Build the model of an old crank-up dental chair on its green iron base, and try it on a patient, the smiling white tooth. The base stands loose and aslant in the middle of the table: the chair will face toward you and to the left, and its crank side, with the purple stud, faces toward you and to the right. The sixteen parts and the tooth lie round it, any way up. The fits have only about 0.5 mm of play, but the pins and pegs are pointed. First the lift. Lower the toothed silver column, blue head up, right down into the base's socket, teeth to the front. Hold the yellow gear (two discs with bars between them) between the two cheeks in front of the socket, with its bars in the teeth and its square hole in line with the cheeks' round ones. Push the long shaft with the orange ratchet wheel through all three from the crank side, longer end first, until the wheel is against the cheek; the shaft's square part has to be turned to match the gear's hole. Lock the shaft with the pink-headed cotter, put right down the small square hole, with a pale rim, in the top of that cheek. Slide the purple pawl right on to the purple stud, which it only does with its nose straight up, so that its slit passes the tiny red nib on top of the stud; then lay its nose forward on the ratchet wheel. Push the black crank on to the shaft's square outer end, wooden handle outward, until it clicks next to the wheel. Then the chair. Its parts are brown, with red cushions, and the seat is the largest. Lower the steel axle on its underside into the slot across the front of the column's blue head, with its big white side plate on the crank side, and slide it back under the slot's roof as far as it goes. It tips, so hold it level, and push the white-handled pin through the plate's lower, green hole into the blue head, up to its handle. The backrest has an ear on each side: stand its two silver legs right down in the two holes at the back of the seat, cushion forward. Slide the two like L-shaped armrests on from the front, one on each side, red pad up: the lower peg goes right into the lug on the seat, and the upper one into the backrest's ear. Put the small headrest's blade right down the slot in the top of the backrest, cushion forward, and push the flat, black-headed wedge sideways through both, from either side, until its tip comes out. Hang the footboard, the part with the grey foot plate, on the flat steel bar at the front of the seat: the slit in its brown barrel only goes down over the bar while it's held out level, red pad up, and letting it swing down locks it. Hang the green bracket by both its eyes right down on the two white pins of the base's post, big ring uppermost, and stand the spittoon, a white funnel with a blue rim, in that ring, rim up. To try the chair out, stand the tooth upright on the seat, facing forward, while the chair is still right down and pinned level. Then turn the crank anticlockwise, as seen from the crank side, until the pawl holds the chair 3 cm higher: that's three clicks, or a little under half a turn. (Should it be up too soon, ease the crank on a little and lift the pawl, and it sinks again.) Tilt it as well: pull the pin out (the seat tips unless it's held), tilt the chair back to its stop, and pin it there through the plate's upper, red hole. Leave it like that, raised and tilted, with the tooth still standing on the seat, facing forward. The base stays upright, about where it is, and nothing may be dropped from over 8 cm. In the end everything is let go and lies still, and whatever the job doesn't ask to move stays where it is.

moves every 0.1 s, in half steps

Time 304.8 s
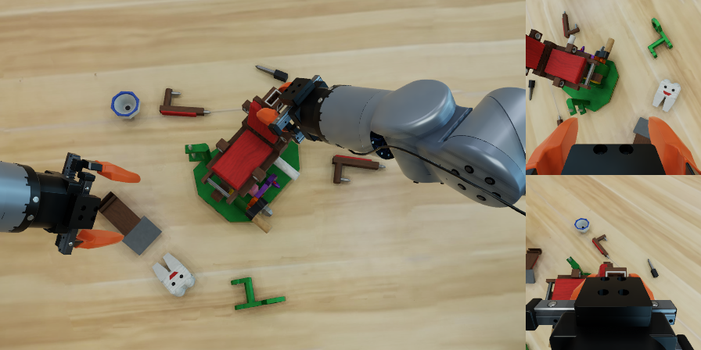C573 R501643319448572546436503423037 L459639281554583511530468590065

hold
hold
R506488497 L506494501502496500460
R513480490 L512488502502494500460
R516474488 L516482500502494498475
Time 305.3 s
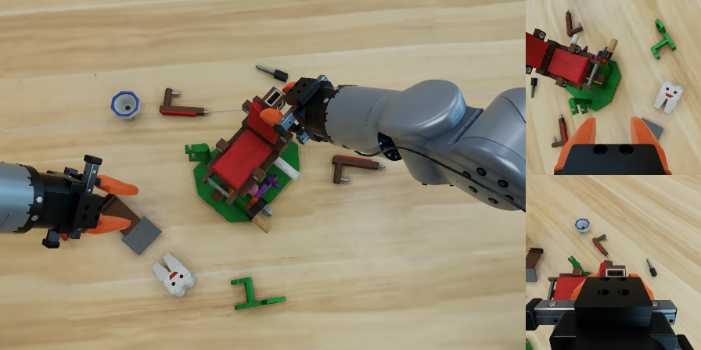C573 R503640317448572546436503423038 L460638281554583514527468591029

R509486493 L510488501502496498494
R507486495 L514486502502496500500
R511480493 L520482505502494500500
R511470493 L524478503504494499500
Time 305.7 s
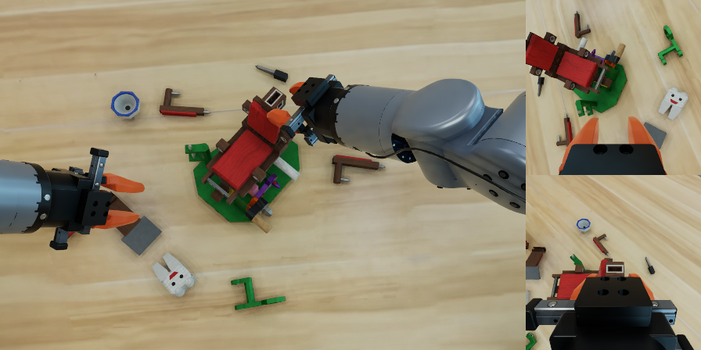C573 R505637316448572546436503423038 L463635282553583517522467592026

R511472493 L524478503504494499500
R507480495 L518482500
R501480506502502500486 L512492502502498500500
R500476514502504500486 L508496501500496500500
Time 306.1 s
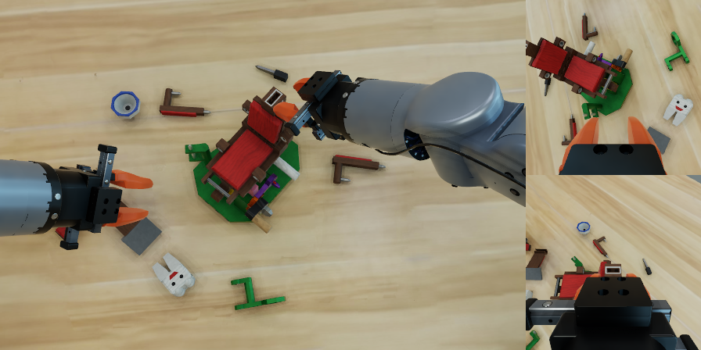C573 R506633316448571547436503424028 L466633282552583520519466592026

R500476518500504500493 L508496501
R499478520 L508496503502496498500
R499478520500504500500 L508498503
R500478518 L508498499500498500500
